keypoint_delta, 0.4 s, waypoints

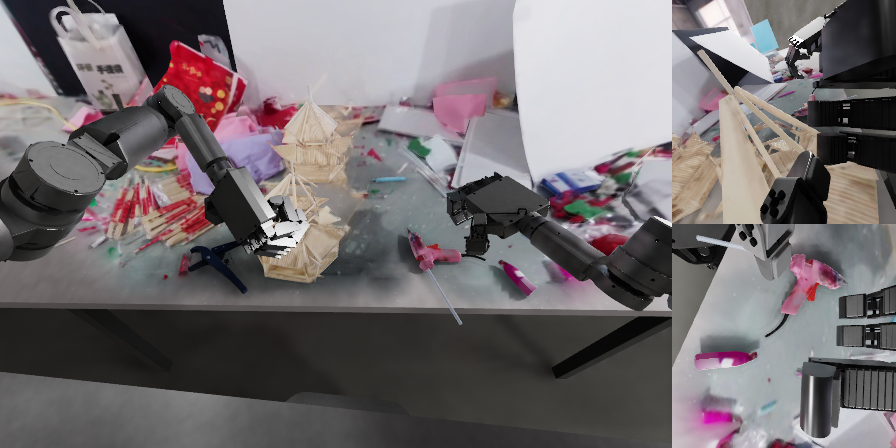R 289 544 431, 0 100 1, -14 1 -99, 64, tips -59 -55 143, -76 -129 142, -52 -146 140, -6 -90 64. L -100 489 423, 47 57 67, 75 15 -65, 0, tips -58 100 106, -54 107 107, -27 119 111, -11 105 33. Base. Head 5 50. Camera 679, -1 77 64, 100 1 0

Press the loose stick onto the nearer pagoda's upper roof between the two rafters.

R500500500501500505500500496t500499500i500501500m500500500r500500500 L499498499500501500500501499t500500500i500500500m500501500r500500500 B500500500 E500500
